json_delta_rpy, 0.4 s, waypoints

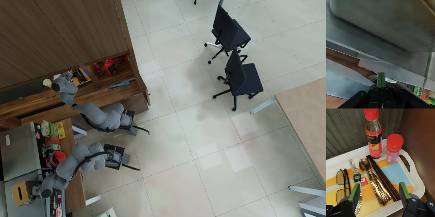R 374 -451 602, 21 -71 -67, -96 -29 0, 74. L 419 566 297, 59 0 -80, 71 -47 52, 0. Camera -619 173 2121, 6 -29 -95, -98 -21 0

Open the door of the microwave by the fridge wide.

{"right": {"position": {"x": -0.3, "y": 0.0, "z": 0.0}}, "left": {"position": {"x": -31.9, "y": -11.5, "z": -18.9}, "rotation": {"roll": 1.6, "pitch": -0.7, "yaw": -0.9}}}
